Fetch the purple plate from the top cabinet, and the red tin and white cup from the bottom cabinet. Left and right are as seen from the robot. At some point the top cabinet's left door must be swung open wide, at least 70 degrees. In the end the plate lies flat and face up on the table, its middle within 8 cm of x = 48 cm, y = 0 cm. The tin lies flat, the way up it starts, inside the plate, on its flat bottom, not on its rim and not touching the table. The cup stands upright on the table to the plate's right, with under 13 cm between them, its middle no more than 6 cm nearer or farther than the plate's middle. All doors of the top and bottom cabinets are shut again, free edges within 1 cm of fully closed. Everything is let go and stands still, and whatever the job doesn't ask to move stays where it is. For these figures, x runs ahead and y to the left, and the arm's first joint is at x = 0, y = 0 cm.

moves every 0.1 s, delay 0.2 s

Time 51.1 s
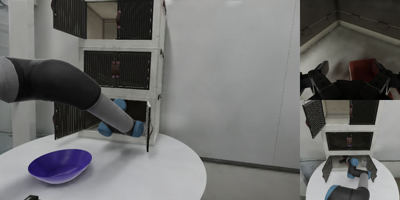C506 R439573506470559575593501536085

R526495496497510498500
R524494496497508499500
R515493499499505499500
R507492500
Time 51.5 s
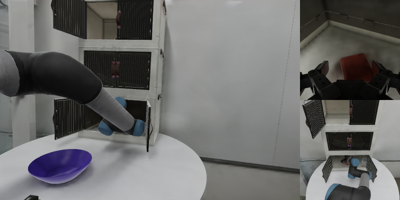C506 R446573504479562576597501526085

R502493502
R501494502
R501493502
R501494502
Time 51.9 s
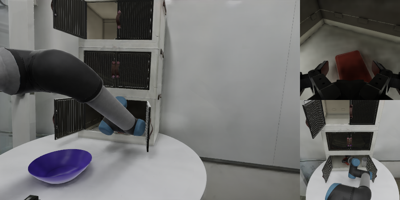C506 R448572503481563576597501524085

R501496501
R501497501
hold
hold
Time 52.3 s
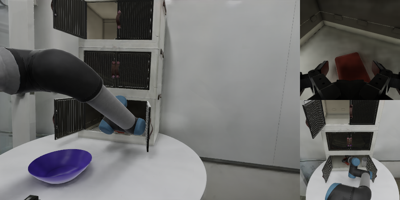C506 R448571504481562576597500524085

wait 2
R501506504499499498500
R502513508498497497500
R501520507496496496500
R498523504496496497500
R497525501495497497500
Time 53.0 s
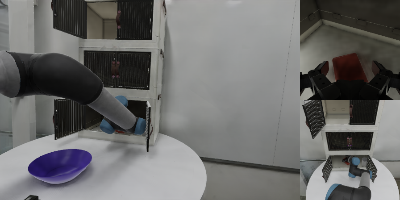C506 R449573506481564574596498527085

R496525501496497498500
R495519500497498499500
R495513499
R495509498
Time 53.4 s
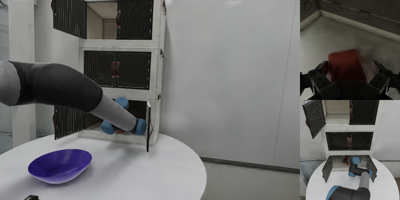C506 R449579507481568571595496530085

R495509498
R496509498
R496508499
R497505499
R498503499
